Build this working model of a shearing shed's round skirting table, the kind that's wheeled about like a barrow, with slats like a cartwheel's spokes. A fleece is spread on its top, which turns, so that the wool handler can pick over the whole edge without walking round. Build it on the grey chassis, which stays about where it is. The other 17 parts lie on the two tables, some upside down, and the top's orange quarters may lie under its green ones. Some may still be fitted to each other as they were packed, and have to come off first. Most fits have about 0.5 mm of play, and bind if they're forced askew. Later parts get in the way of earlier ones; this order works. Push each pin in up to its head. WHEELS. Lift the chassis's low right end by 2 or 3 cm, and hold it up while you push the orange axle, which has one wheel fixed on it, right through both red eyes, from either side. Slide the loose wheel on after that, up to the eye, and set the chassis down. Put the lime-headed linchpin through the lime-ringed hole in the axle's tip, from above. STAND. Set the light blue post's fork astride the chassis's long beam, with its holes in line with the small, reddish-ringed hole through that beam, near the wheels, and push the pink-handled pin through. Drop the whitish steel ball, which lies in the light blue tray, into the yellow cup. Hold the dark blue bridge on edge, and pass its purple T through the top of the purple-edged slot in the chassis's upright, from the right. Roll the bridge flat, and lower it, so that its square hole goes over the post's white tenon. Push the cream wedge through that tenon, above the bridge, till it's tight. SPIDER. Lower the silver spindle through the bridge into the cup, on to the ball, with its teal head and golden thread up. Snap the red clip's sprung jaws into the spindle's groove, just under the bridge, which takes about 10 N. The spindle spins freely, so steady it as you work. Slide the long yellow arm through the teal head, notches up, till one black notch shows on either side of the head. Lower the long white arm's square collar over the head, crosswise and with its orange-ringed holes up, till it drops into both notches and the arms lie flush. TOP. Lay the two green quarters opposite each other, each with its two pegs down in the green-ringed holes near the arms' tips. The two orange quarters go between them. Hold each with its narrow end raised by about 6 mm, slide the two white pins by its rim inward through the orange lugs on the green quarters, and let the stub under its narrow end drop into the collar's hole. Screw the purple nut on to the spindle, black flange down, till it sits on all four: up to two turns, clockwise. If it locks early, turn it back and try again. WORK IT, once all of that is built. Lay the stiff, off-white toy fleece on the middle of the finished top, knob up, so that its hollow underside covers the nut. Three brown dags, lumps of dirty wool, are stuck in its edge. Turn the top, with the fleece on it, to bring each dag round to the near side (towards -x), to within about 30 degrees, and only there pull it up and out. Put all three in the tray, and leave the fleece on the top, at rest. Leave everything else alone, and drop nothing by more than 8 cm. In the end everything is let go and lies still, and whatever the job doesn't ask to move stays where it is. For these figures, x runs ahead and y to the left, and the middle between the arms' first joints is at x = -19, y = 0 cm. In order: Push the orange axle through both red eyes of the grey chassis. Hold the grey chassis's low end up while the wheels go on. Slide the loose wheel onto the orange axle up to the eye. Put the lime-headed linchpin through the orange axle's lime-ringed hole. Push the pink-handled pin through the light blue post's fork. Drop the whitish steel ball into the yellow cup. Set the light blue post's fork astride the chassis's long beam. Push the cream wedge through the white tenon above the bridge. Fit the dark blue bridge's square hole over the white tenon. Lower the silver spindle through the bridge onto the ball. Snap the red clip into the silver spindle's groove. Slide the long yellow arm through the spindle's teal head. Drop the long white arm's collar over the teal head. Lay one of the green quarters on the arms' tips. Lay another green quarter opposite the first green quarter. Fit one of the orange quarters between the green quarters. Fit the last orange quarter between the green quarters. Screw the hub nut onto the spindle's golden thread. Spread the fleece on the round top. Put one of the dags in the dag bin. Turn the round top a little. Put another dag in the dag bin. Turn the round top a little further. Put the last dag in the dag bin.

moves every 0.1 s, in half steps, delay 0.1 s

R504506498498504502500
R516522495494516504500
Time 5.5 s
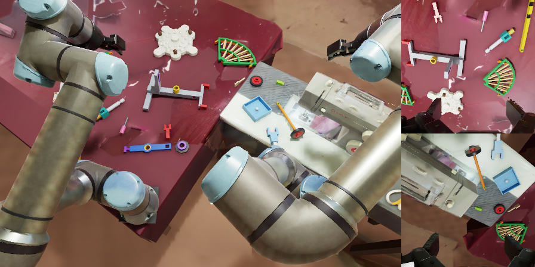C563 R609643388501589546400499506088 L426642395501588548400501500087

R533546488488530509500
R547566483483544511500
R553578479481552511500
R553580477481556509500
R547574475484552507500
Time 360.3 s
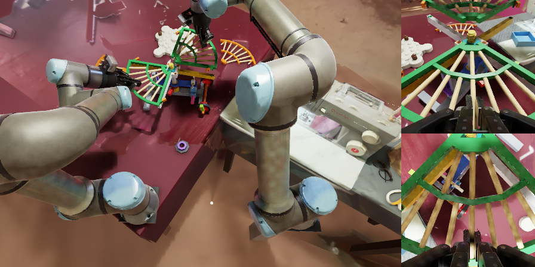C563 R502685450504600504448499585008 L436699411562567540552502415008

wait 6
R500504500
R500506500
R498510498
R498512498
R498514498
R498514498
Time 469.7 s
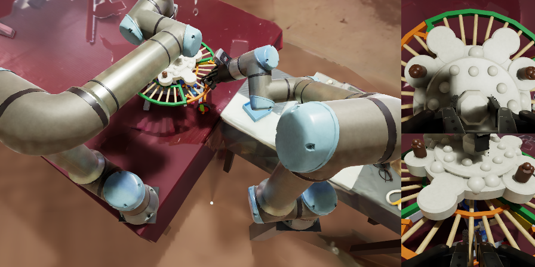C563 R501697414437570534542495590011 L470680431502598519597503478044

L500520500
L500516500
L500514502
L498512500
L498512500
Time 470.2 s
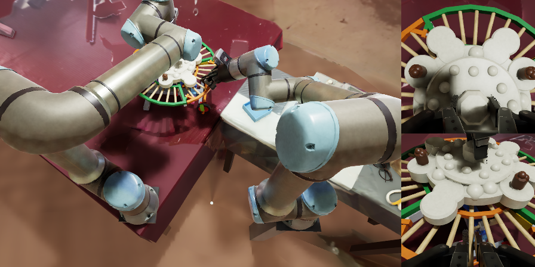C563 R501697414437570534542495590011 L470683431502598519597503478044

L498510500
L500506502
L500504500
hold
L500502500498500500516
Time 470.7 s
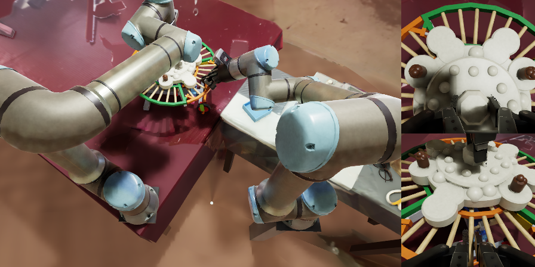C563 R501697414437570534542495590011 L470685431501598519597503478044

L500502500500500500516
L500502500500500500516
L500500500500500500512
hold
hold
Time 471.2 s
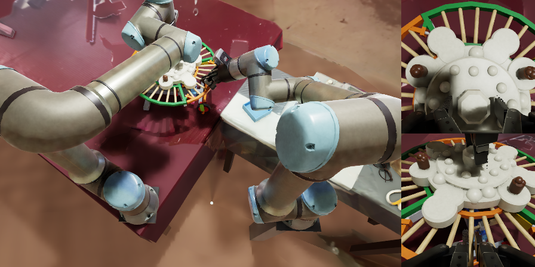C563 R501697414437570534542495590011 L470685431501598519597503478060

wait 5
L500494500
L500488500
L500476500
L500468500
L502464500
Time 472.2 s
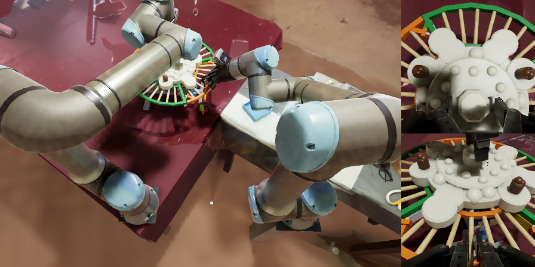C563 R501697414437570534542495590011 L470683431501598518597503478060

L502464500
L502464500
L502462500
L502466500
L502468500
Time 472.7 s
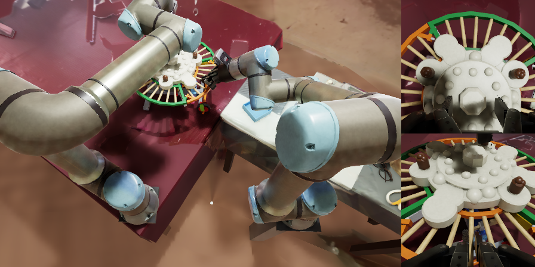C563 R501697414437570534542495590011 L470675431501598518598503478060

L502472500
L502480500
L502490500
L502496500
L502496500
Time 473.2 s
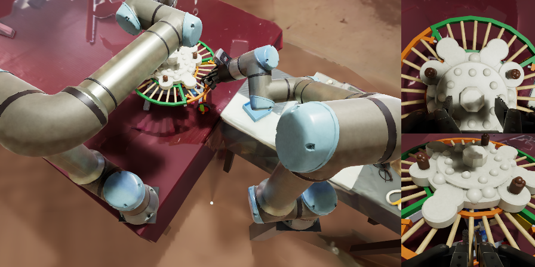C563 R501697414437570534542495590011 L470672431501598519598503478060

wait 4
L490502499498500498500
L462506494488500495500
L423512484475498489500
L388514475465496480500
L366512464460494468500
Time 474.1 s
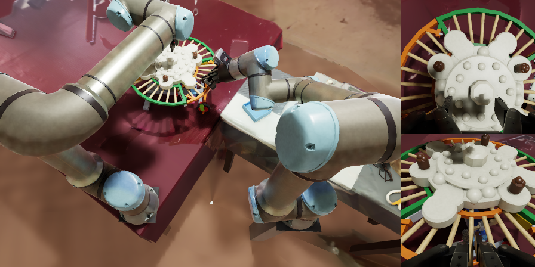C563 R501697414437570534542495590011 L462672429505599509598497479060

L353500457461492456500
L351484453467488448500
L355468454475482441500
L363456460484478439500
L374448467494474440500
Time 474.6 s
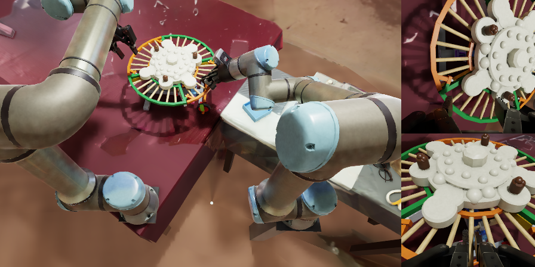C563 R501697414437570534542495590011 L430669419542590487590457493060

L390448474503474448500
L411456483508476459500
L441472491506484474500
L472488496503492488500
L494498500
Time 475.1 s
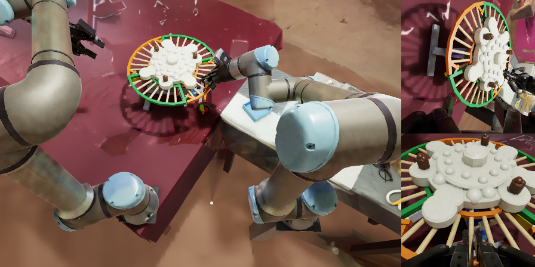C563 R501697414437570534542495590011 L410659414570571498571430505060

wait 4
R500498498
R502496498
R510488493500500500505
R516480491500500500505
R517478491
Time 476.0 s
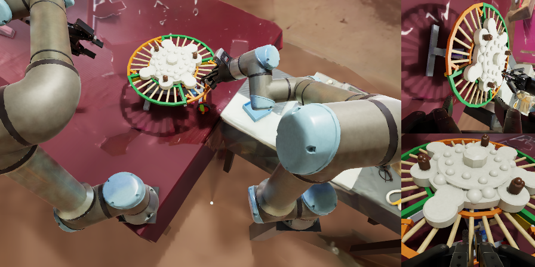C563 R502696413437570534542495590013 L409659414571571498571429505060

R514476493
R512474493
R510468493
R510466495
R506476500
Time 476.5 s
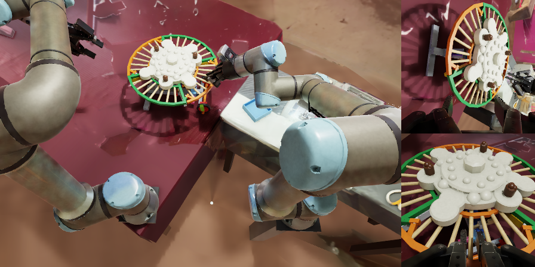C563 R505690411437570534542495590016 L409659414571571498571429505060

R506476500502500500512
R506474498500500500512
R510466495500500500512
R506476498
R504480500502500500510
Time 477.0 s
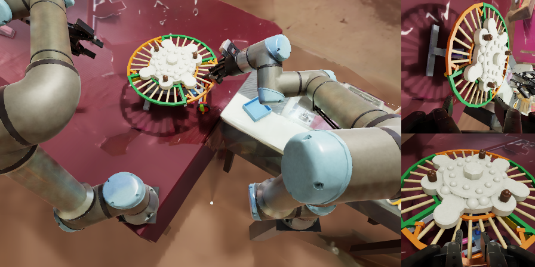C563 R506684410437570534542495590028 L409659414571571498571429505060

R504484500502500500510
R504486500500500500509
R502494500
hold
hold
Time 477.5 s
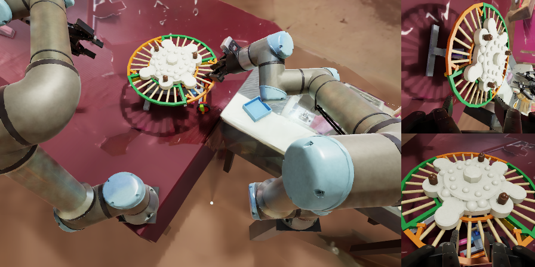C563 R507682410437570534542495590038 L409659414571571498571429505060

hold
R498498502
R494498504494504500500
R487498511486508499500
R477500513476514497500
R469500516470518496500
R461500516466522494500
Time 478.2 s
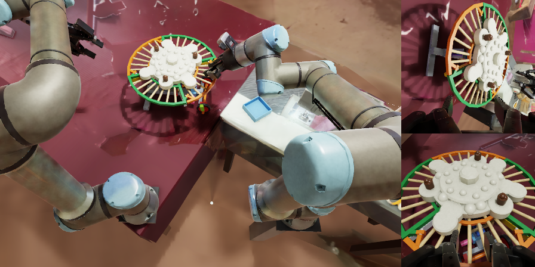C563 R504681412439574530548503588038 L409659414571571498571429505060

R455498517461526490500
R447496515459530486500
R442496509459534484500
R438494504459536482500
R436494498461536480500
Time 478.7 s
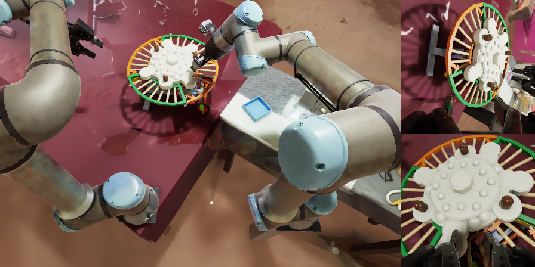C563 R493680415452586518567522571038 L409659414571571498571429505060

R434490494465538476500
R435490488468538474500
R435488482474538471500
R439488478478536473500
R442488475482536473500
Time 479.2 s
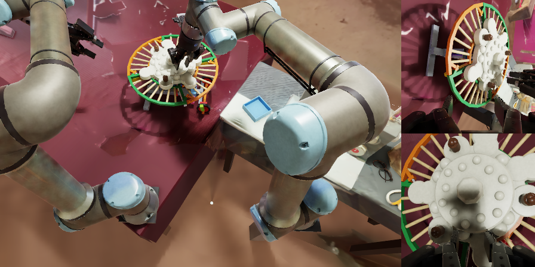C563 R479678413473596506588522542038 L409659414571571498571429505060

R448486473486534475500
R454486473491530477500
R460488474495524478500
R469490480497520482500
R477492483499514486500
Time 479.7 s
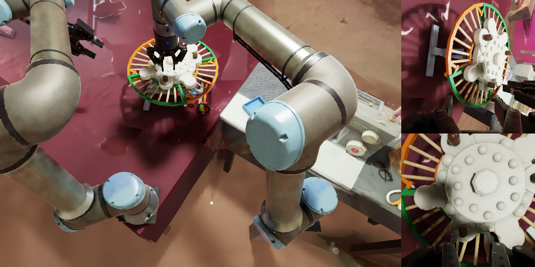C563 R468675407493600502598507518038 L409659414571571498571429505060

R487496489500508492500
R494500494
hold
hold
hold
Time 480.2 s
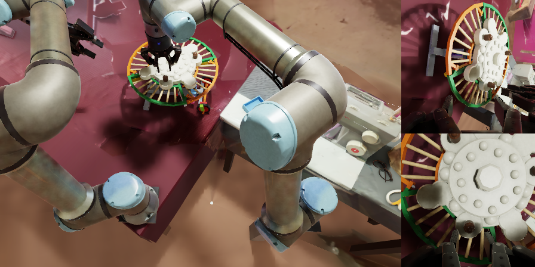C563 R465674406498600502599502513038 L409659414571571498571429505060

hold
R498512500
R498524502
R496530502500502500500
R498532502
R498532502
R498536502
R498532502
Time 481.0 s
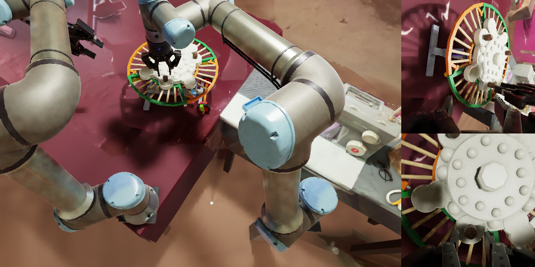C563 R465680406498600502599502512038 L409659414571571498571429505060

R498532502
R498532500
R500524500
R500516500
R500510500
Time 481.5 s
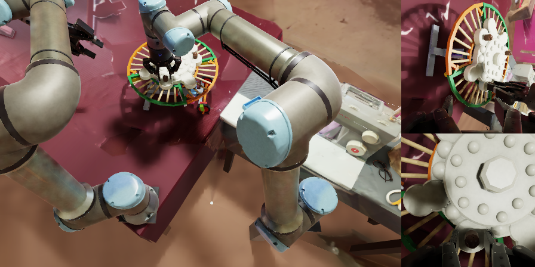C563 R464686406498600502599502512038 L409659414571571498571429505060

R500508500
R502504500
R500502500500502500462
R500502500500502500462
R500502500500500500464
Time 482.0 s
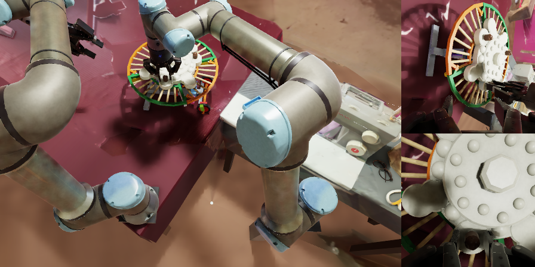C563 R464687406498600502599502512028 L409659414571571498571429505060

R500502500498500500480
R500500500500500500480
R500500500500500500480
hold
hold
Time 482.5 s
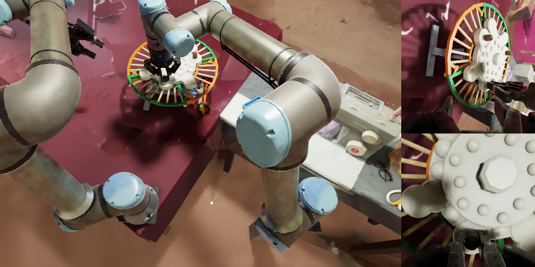C563 R464687406498600502599502512021 L409659414571571498571429505060

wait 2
R500496500
R500496500
R500490500
R500486500
R500478500
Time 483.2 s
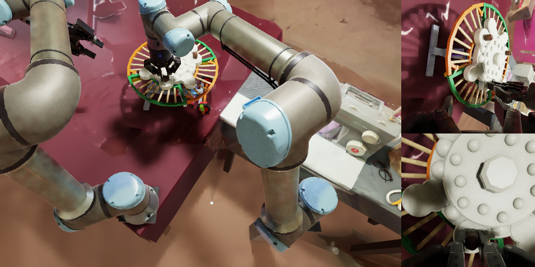C563 R464686406498600502599502512021 L409659414571571498571429505060

R500476500
R500470500
R500468500
R500464500
R500468500
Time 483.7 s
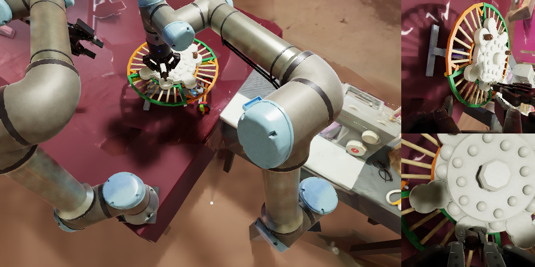C563 R465681406498600502599502512021 L409659414571571498571429505060

R500468500
R502470500
R500478500
R500490500
hold
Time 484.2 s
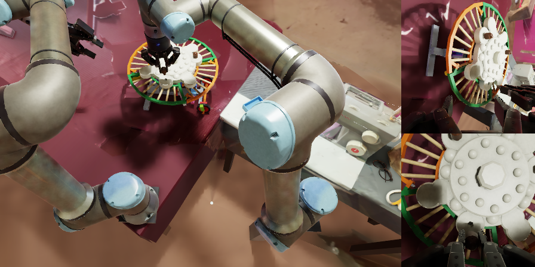C563 R465675406498600502599502512021 L409659414571571498571429505060

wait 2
R508500506
R529500516500494500490
R562498532500486500490
R593498545500478498490
R615498551500474498490
R629500550500472498490
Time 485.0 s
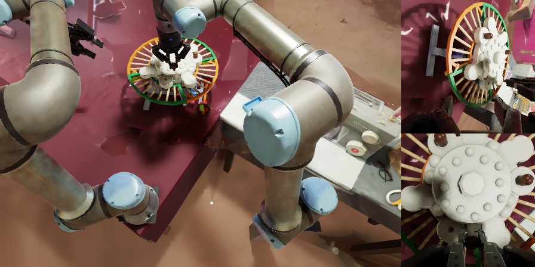C563 R476674412498600502598502521021 L409659414571571498571429505060

R639500546500470498490
R637500540500470498490
R628500533500472498490
R612502523500476498490
R587502515500480500490
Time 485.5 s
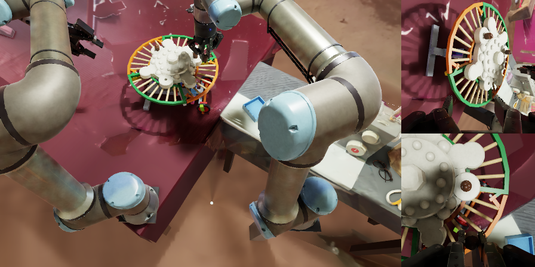C563 R508674422499600501590500544021 L409659414571571498571429505060

R557502509500486500490
R526502504500494500490
R506502502
hold
hold
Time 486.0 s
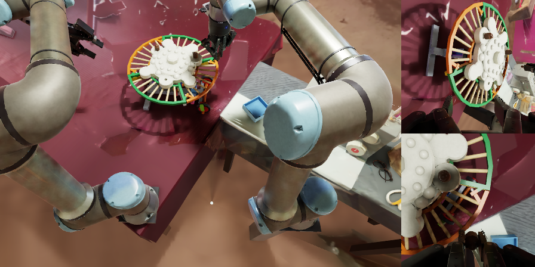C563 R515674423499600501587500549021 L409659414571571498571429505060

hold
R508510502500498500490
R528534506500494500490
R561568510500486500490
R591598509500480498490
R612622501500474498490
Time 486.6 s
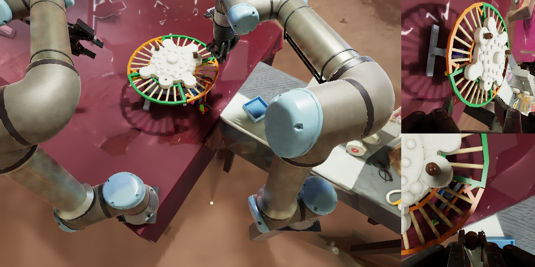C563 R521682424499600501584500554021 L409659414571571498571429505060

R626636489500470498490
R631640474500468500490
R626636459500470500490
R615624447500472498490
R595604444500476498490
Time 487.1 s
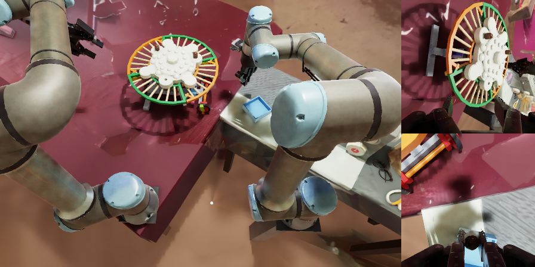C563 R549712419500600501570499571021 L409659414571571498571429505060

R573578450498480498490
R544548467498488500490
R521522485500494500490
R506504496
hold
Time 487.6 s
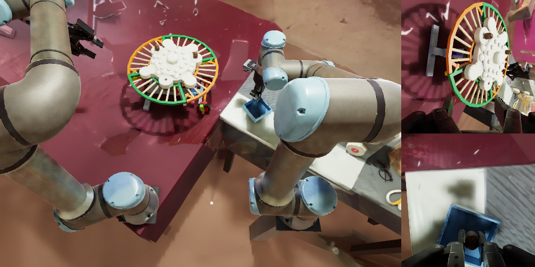C563 R561726411501600500561499579021 L409659414571571498571429505060

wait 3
R500506500
R500510500
R500522500
R500530500
R500530500
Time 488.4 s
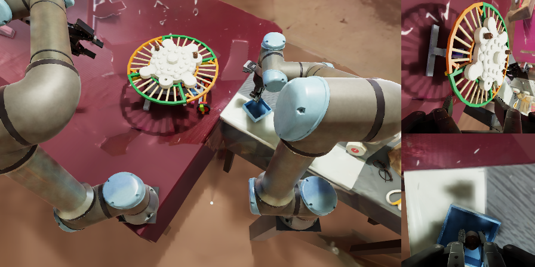C563 R561728411501600501561499579021 L409659414571571498571429505060

R500528500
R500530500
R500530500
R500528500
R500526500
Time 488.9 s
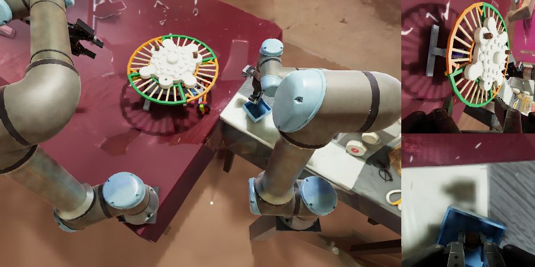C563 R561734411501600501561499579021 L409659414571571498571429505060

R500522500
R500516500
R500508500
R500506500
R500502500500500500514
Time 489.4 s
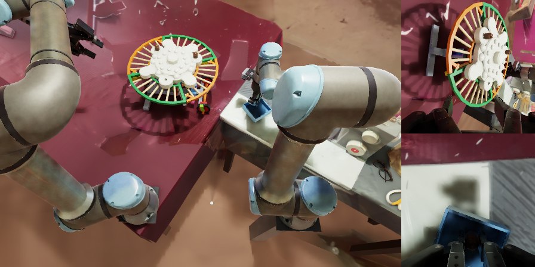C563 R561738411501600501561499579021 L409659414571571498571429505060

R500502500500500500510
R500502500500500500510
hold
hold
hold
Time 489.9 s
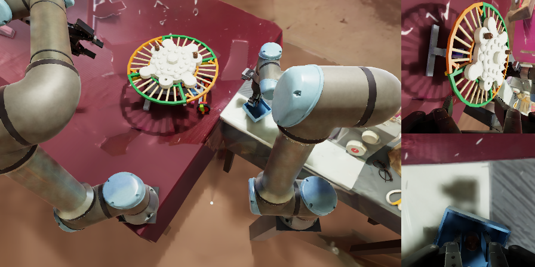C563 R561738411501600501561499579030 L409659414571571498571429505060

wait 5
R500488500
R500478500
R500468500
R500464502
R500464502
R500462502
R500466502
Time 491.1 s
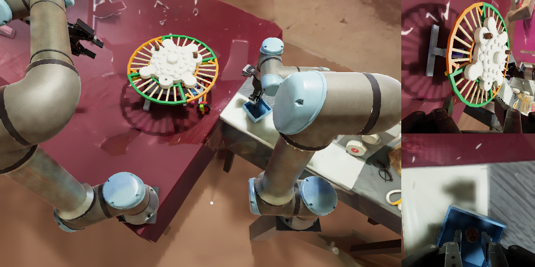C563 R561732411501600500561499579030 L409659414571571498571429505060

R500464502500500500491
R500466502500500500491
R500462502500500500492
R500464502
R500462502
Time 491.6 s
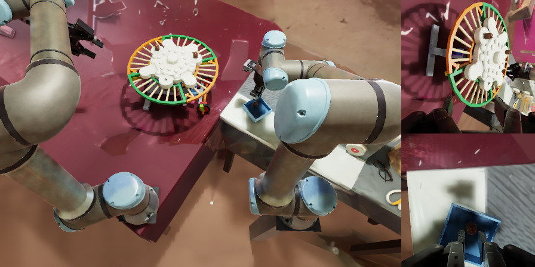C563 R561725411501600500561500579021 L409659414571571498571429505060

R500464502
R500464502
R500466502
R500464502
R500462502
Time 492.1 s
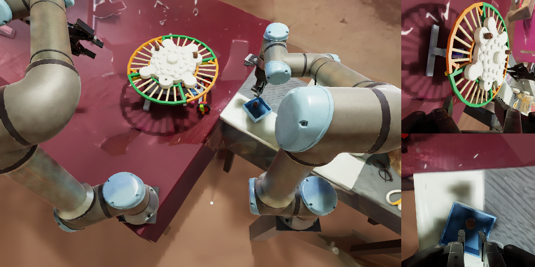C563 R561717411501600500561500579021 L409659414571571498571429505060

R500470502
R500482502
R500494502
R500496502
hold
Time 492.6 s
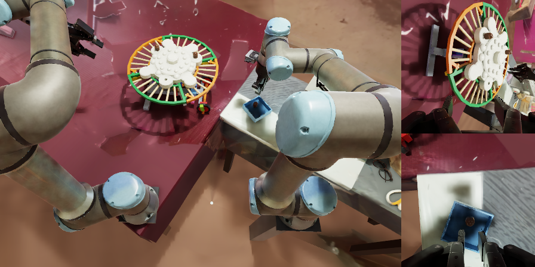C563 R561713411501600500561499579021 L409659414571571498571429505060

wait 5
R484484505500496500500
R445444519500490500500
R396392530500480500500
R361360528500474502500
R362362510498474502500
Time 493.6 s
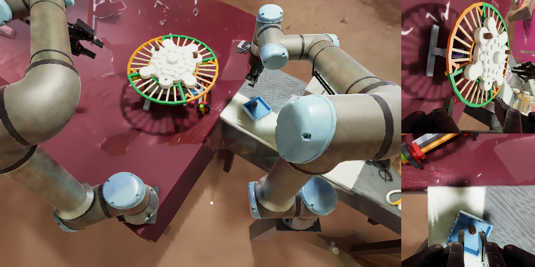C563 R550700415501600500555499584021 L409659414571571498571429505060

R398400498498480500500
R450454495500490500500
R486492499
hold
hold
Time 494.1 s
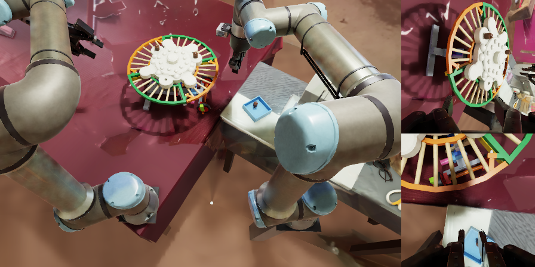C563 R534684415500600500545500589021 L409659414571571498571429505060

hold
R447498513498490498500
R341498529498470498500
R291502530498460500500
R357506514500472500500
R454506501500490500500
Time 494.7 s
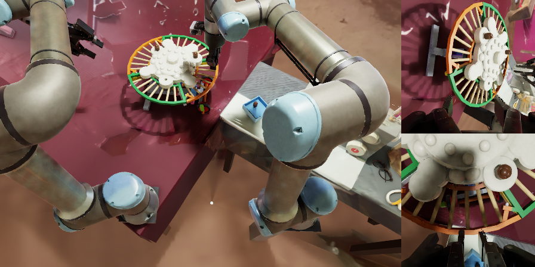C563 R509684419500600500530500595021 L409659414571571498571429505060

hold
hold
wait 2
R500508498
R500516500
R500526500
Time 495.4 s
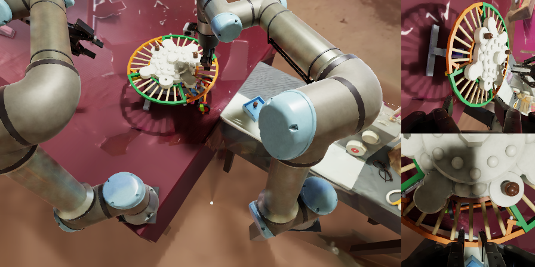C563 R506685419500600500528500596021 L409659414571571498571429505060

R500530502
R500536500
R500528500
R502530500
R502532500
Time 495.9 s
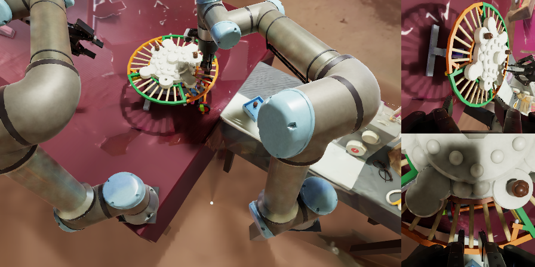C563 R506691419500600500528500596021 L409659414571571498571429505060

R502530500
R500524502
R500524502
R500524502
R502518500
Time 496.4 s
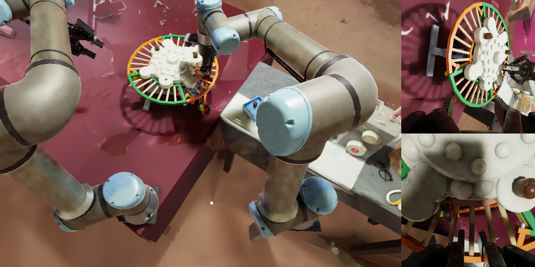C563 R506697419500600500528500596021 L409659414571571498571429505060

R500510498500502498495
R500506496500504498495
R497504490500508500495
R495502486498510500500
R493500482500514500500
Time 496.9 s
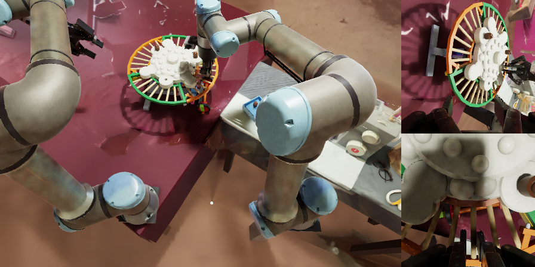C563 R506698418501600500531500595016 L409659414571571498571429505060

R493500480500516500500
R493500478500518500500
R490500475500520500500
R486500473500522500500
R484500471500524500500
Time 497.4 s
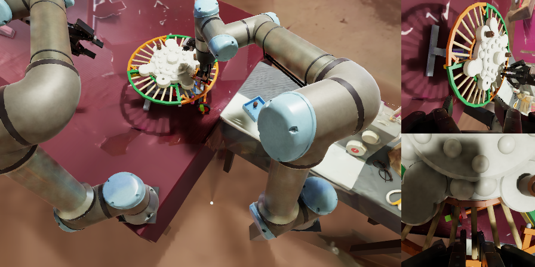C563 R504698414501600500543500590016 L409659414571571498571429505060

R487500479500516500500
R487500479500518500500
R487500477500520500500
R484498475500524500500
R481500475500522500500
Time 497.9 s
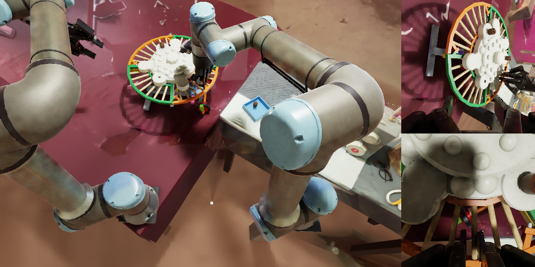C563 R501699408501600500557500582016 L409659414571571498571429505060

R481500475500522500500
R478500473500522500500
R479500475500524500500
R477500477500524500500
R477500477500524500500
